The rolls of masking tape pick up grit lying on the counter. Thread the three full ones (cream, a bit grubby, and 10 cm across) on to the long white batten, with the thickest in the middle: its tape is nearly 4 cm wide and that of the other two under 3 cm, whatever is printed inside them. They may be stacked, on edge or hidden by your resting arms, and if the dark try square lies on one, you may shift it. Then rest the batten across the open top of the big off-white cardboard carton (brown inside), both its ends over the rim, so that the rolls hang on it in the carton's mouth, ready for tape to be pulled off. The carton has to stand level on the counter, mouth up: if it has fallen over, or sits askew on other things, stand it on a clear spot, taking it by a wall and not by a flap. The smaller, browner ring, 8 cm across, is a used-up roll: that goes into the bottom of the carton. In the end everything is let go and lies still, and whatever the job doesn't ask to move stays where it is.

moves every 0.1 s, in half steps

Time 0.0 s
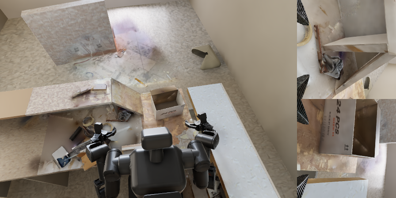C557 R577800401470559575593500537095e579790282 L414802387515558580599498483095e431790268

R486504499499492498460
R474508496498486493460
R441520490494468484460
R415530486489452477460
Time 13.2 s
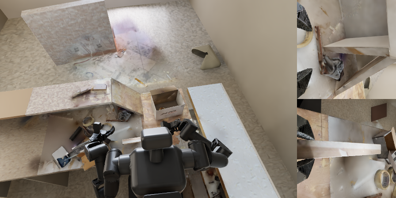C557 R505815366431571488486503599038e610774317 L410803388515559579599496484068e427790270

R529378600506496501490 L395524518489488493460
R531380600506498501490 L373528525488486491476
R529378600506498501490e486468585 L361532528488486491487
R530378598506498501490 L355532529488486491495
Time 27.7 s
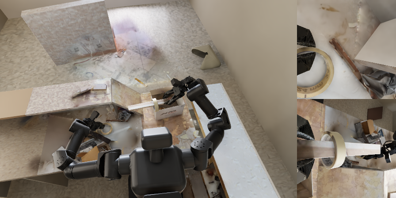C557 R521756411431571485480500598038e605745357 L391833401533587538577499436012e377746298

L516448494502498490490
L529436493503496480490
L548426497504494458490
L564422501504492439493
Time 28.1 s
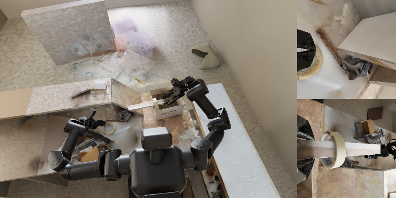C557 R521756411431571485480500598038e605745357 L401818400552575541576482438000e375741295

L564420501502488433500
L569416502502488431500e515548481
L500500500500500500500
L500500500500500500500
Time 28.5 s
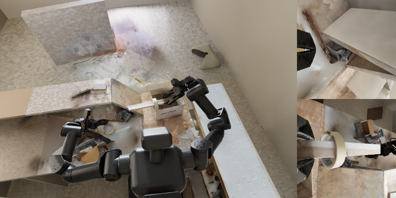C557 R521756411431571485480500598038e605745357 L408810400568559544571462441000e376745292

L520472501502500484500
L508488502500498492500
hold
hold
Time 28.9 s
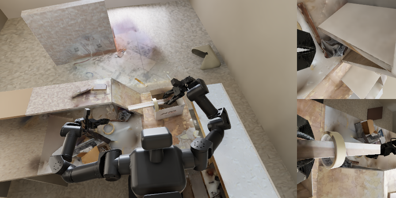C557 R521756411431571485480500598038e605745357 L410807400571555544569458441000e376745292

hold
hold
L490506500500500508540
L482516498500500516540
L461534493497502536533
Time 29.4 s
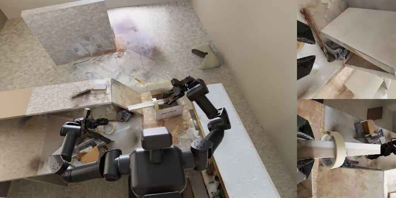C557 R521756411431571485480500598038e605745357 L407810400565562545573465442031e376743292

L443550488496504552515
L439552487494506558500
L442556486493504556500
L461538491496504540500
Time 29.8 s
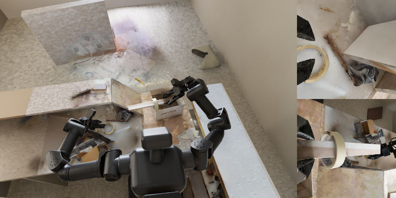C557 R521756411431571485480500598038e605745357 L394821398536584541581494441040e374736294

L481520495498504524500
L492508498499502512500
hold
hold
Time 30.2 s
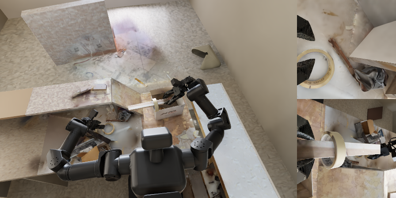C557 R521756411431571485480500598038e605745357 L392822398530587540580500440040e374736294

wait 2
L501510502
L502520507
L508536508
L507542512
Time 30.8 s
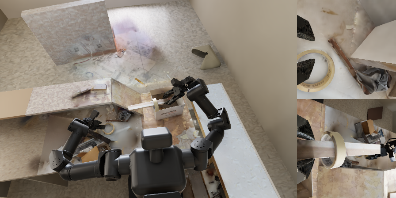C557 R521756411431571485480500598038e605745357 L393827399529587540580501440040e375741295

L510544511
L508542510
L506534508
L504528507
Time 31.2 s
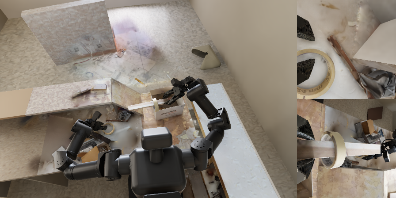C557 R521756411431571485480500598038e605745357 L394835401530587540580500440040e378748297

L501514504
L502504500
hold
hold
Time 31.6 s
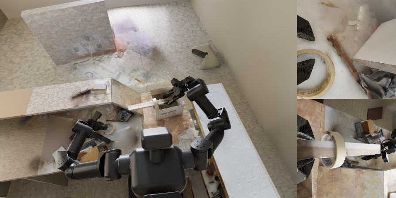C557 R521756411431571485480500598038e605745357 L394836401530587540580500440040e378749297

L500500502500500498460
L500500502500500498460
L498500500500498500470
L498502500500500500489
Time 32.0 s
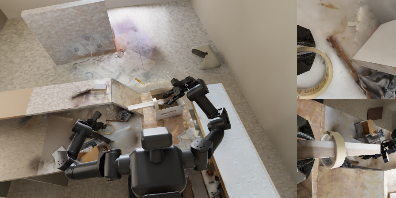C557 R521756411431571485480500598038e605745357 L394836401530586540580500440013e378749297

L500502498498500500489
L500502498498500500489
L503488495
L504472491
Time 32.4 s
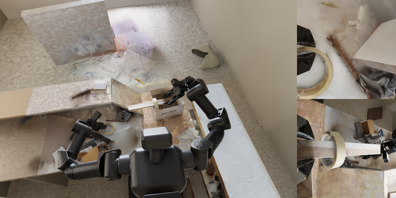C557 R521756411431571485480500598038e605745357 L394835401530587540580499440013e378748297

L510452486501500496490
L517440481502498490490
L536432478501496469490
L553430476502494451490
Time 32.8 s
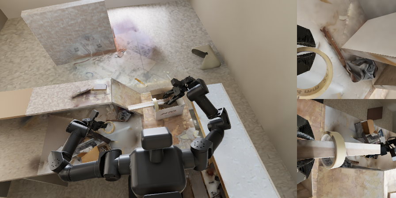C557 R521756411431571485480500598038e605745357 L402821398544579542580486442012e375740292

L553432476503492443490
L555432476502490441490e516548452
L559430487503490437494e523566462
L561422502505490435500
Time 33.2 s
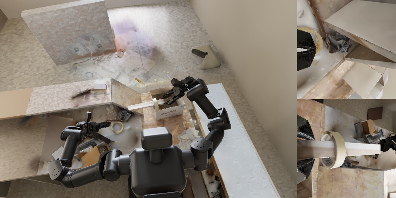C557 R521756411431571485480500598038e605745357 L415806394572552547569453446000e377746285

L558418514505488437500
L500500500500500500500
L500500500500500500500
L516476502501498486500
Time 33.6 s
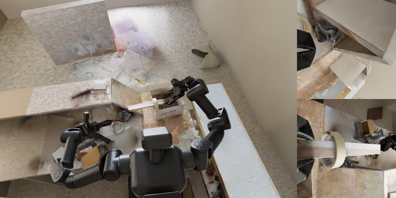C557 R521756411431571485480500598038e605745357 L419800395577539550563443447000e379750284

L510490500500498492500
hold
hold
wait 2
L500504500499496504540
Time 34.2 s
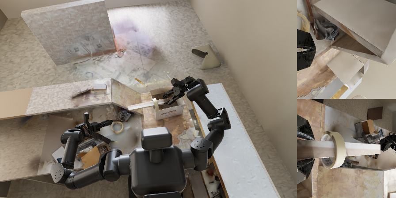C557 R521756411431571485480500598038e605745357 L419800395577539551563442448003e380751282

L496510499500492508540
L494524492497480520533
L488538489495470530515
L489542485495464538505
